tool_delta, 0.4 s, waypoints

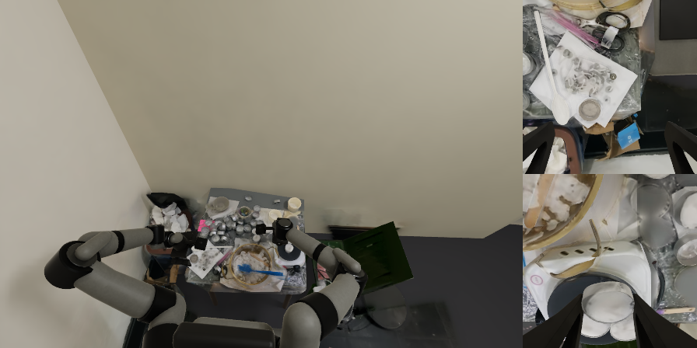R 115 1075 528, 0 100 -1, 8 1 100, 39. L -257 1022 436, 30 95 -3, -12 1 -99, 89. Camera 1177, 2 76 65, 100 -3 0

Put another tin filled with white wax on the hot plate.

R486500516500500500488 L500500500500500500501
